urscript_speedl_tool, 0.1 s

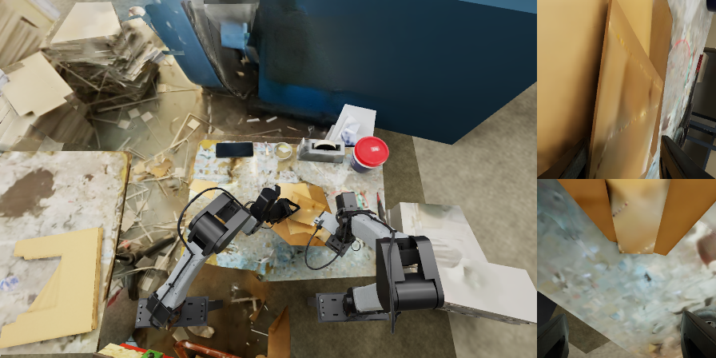R 246 953 173, 4 100 -3, 62 0 78, 69. L 96 1023 303, 77 58 26, 55 -81 19, 44. Camera 1065, 0 92 39, 100 0 0

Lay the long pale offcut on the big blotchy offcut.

speedl(in_tool([-0.115, -0.042, 0.006, 0.01, 0.11, 0.03]), a=5) # right
rq_move(75) # right
speedl(in_tool([-0.028, -0.115, -0.099, 0.09, -0.04, -0.03]), a=5) # left
rq_move(138) # left
